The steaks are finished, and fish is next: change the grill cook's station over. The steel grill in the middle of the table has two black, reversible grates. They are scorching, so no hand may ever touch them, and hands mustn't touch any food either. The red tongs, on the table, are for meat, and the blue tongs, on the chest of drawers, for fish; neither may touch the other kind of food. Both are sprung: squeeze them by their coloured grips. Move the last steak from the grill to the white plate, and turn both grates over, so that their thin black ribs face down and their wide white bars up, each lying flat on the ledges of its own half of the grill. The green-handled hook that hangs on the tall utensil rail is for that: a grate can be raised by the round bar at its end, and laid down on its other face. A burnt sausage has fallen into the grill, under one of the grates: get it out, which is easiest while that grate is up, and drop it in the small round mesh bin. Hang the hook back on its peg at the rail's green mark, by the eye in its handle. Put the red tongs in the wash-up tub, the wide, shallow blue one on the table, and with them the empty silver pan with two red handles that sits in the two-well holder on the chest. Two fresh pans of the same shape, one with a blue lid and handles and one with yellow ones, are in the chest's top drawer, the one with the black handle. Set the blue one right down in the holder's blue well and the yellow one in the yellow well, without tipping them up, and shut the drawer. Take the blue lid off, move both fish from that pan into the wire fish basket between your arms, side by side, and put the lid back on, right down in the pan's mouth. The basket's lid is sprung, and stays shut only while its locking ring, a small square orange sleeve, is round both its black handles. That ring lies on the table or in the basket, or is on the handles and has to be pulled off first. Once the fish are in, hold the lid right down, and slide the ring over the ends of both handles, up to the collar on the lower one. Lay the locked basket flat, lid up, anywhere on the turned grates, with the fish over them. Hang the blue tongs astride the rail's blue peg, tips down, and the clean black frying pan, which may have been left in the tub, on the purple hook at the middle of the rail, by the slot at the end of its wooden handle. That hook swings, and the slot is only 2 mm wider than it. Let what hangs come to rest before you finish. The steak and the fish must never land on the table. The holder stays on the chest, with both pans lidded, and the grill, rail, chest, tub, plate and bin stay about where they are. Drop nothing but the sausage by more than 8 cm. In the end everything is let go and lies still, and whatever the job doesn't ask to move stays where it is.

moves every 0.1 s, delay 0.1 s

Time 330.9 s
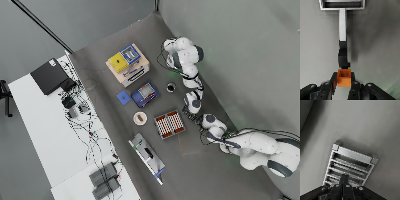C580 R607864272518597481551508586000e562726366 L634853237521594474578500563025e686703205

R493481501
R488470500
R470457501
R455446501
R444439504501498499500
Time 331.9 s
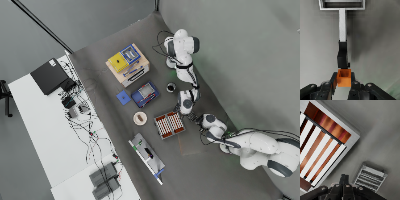C580 R578842273515598484547507588000e553715381 L634853237521594474578500563025e686703205

R482473526501491500500
R480473529501489501500
R473471532502487501500
R478473527501490500500
R477471528501490501500
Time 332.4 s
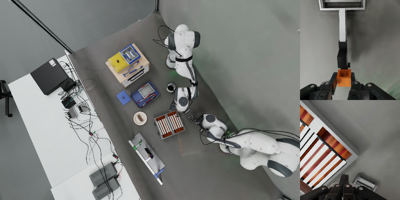C580 R568836280514598489536506593000e553710389 L634853237521594474578500563025e686703205

R477471529500489501500
R475470532501487501500
R481473526500490500500
R479472527500490501500
R477472528500489501500
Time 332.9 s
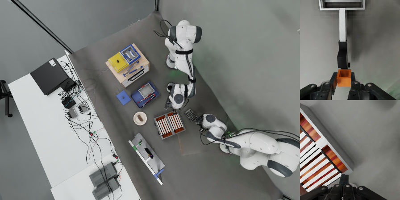C580 R557830287511599493524505597000e555707398 L634853237521594474578500563025e686703205

R473470531501487501500
R480474525500490500500
R479473525500490500500
R479473527500489500500
R475471530500487500500
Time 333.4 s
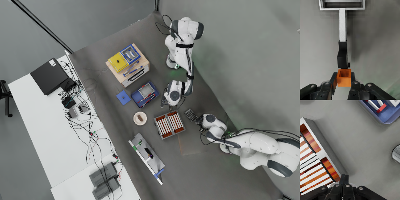C580 R546824295508600497511502599000e557705405 L634853237521594474578500563025e686703205

R482475524499490500500
R481474525499489500500
R480473526499488500500
R476471529500487501500
R481475524499490500500
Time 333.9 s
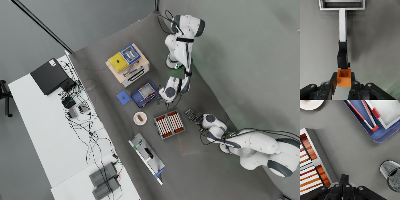C580 R534817303505600500497500600000e560704411 L634853237521594474578500563025e686703205

R479475525500490501500
R478475526500489501500
R474474528500488502500
R469472530501490503540
R466471532501492504540
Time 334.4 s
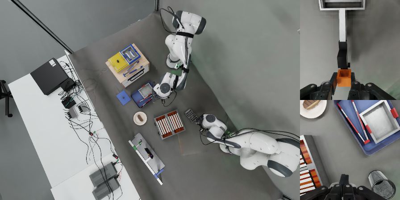C580 R524811311504600502487498599002e562703416 L634853237521594474578500563025e686703205

R473474528501494504540
R475475527501499504540
R475476527501503504537
R475477527501509504524
R476479527501515503511
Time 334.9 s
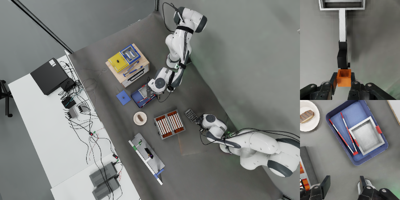C580 R511805320499600505490495599067e564703420 L634853237521594474578500563025e686703205

R478480526501521503500
R480481524501524503500
R481481523501525504500
R482481522501525504500
R482480521501525504500
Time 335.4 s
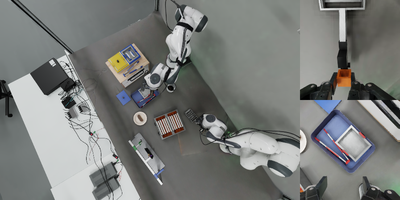C580 R502802328498600508521493597067e565703422 L634853237520594474578500563025e686703205

R481480521501525503500
R481479521501525503500
R480479520501525503500
R480480520501526503500
R481480519501526503500
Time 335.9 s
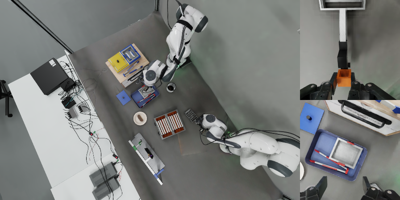C580 R493798336497599511554492584067e566703423 L634853237520594474578500563025e686703205

R481480519501526503500
R481480519502525503500
R481481519502525503500
R481482518502525503500
R481484518502525503500
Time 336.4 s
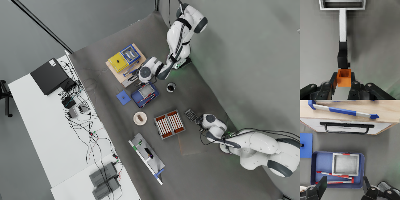C580 R485795344497599515580493560067e566703422 L634853237520594474578500563025e686703205

R481485517502525502500
R481487517502525501500
R481489516502525501500
R481492516502525500500
R482494516503525500500
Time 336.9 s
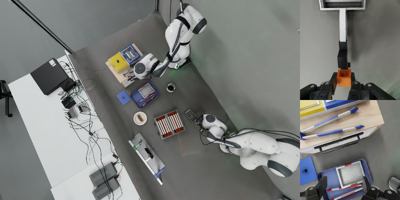C580 R478792352499598518596495528067e565703421 L634853237520594474578500563025e686703205

R482496516503525499500
R482497516503525499500
R483498516503525499500
R483499517503525499500
R485500517504525498500
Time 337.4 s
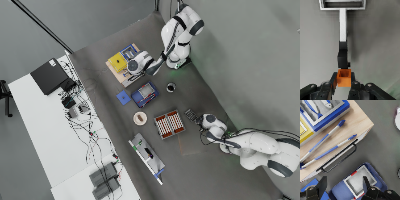C580 R471793361506598521600496493067e561703420 L634853236520594474578501563025e686703205

R485501518504525498500
R486502518503525497500
R486503518503525497500
R486503518503525497500
R486503518503525497500
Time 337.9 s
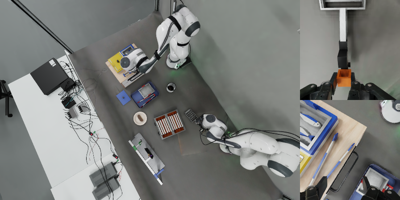C580 R466797371514596523591496459067e555703418 L634853236520594474578501563025e686703205

R487503515503524497500
R489502512502521497500
R491501508501517497500
R495498502500511498500
R496497499499509498500
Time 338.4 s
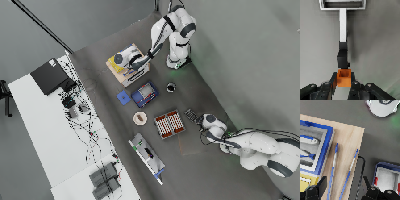C580 R461800379521595523577498436067e550704417 L634853236520594474578501563025e686703205

R498496498499508498500
R498496499499508497500
R497496499498508497500
R496497499498508497500
R496497498498509497500
